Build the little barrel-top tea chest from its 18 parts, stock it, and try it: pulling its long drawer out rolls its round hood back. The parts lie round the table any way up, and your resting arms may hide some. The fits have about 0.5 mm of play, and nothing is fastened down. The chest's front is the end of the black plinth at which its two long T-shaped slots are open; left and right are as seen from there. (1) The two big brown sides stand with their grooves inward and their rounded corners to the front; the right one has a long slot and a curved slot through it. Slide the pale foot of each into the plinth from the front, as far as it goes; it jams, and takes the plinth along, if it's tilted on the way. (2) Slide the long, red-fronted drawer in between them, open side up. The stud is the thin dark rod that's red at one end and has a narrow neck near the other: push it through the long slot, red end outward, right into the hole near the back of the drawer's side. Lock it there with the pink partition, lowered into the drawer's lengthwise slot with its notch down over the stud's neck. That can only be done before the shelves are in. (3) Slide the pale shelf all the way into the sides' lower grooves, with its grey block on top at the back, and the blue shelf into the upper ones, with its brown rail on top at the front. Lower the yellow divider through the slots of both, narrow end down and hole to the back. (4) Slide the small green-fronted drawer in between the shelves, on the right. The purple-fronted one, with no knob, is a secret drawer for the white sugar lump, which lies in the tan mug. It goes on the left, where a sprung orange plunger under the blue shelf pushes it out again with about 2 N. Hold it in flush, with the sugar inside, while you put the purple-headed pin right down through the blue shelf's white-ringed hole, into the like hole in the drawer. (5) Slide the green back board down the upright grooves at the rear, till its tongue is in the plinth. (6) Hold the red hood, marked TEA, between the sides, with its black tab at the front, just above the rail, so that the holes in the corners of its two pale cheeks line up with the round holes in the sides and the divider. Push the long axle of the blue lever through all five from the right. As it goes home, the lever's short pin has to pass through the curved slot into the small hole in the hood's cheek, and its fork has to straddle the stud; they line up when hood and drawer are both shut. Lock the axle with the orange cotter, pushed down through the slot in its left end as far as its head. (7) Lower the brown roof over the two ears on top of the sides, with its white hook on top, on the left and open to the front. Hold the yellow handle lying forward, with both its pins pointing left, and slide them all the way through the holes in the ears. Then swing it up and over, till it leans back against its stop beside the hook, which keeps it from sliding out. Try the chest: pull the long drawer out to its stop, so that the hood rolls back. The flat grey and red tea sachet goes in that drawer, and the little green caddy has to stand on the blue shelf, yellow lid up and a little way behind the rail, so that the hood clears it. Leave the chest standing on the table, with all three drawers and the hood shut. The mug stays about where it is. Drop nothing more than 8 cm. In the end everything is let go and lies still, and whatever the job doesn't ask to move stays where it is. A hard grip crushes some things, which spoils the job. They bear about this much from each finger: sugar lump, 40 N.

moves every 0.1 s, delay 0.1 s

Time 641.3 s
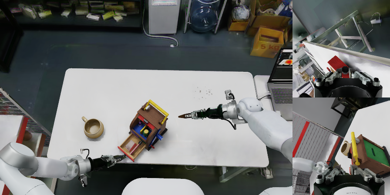C562 R533764362408540505538582542024e620684285 L466827331585542532447571546017e379708296

L500500500500500500485
L500500500500500500485
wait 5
L500500500
L499500501500501501490
L498499501
L498499501500502500490
L500500503
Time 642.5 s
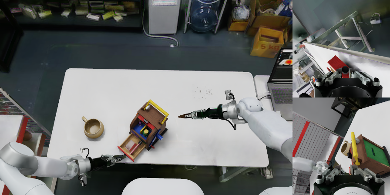C562 R533764362408540505538582542024e620684285 L466827331585543530448571547017e379708296

L503500505
L505500506
L506500507
L504500505
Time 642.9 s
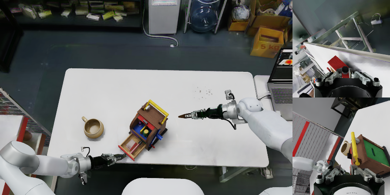C562 R533764362408540505538582542024e620684285 L467827333585543529448571547017e380708298

L504500505e506498507
L505500506e507498508
L503500505
L503499505
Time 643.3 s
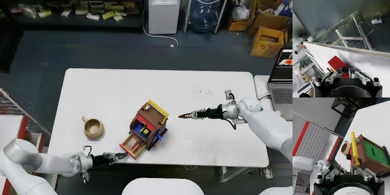C562 R533764362408540505538582542024e620684285 L469827334586543529448572547017e382708299

L504499507
L504499506
L503499506
L502499506
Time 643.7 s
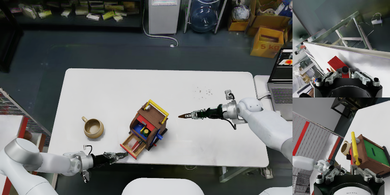C562 R533764362408540505538582542024e620684285 L469828334586543529448572547017e383708300

L502498506
L502498506
L502498506
L502498506
L502498506
L502498506
L502498506
L502498506
L502498506
L502498506
L502498506
L503499505500500501490
L503499505
L507499510
L511499515
L515499520
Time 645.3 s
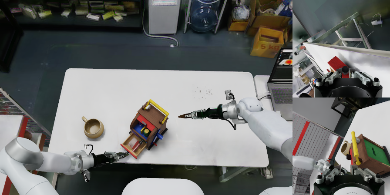C562 R533764362408540505538582542024e620684285 L471828335585544528448572546017e384708301

L514499522
L514498522e515500514
L513498521e515499514
L513498521
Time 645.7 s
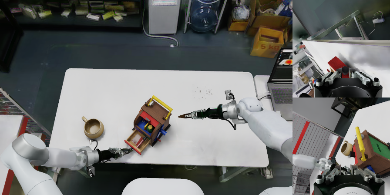C562 R533764362408540505538582542024e620684285 L477828341585544528448572546017e388709305

L512498519
L509498516
L507498514
L507498514
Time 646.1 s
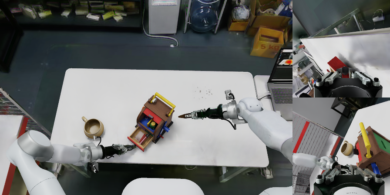C562 R533764362408540505538582542024e620684285 L480828345585544528448572546017e392709308

L508498514e512499510
L507498513e513498510
L504498510
L503498509
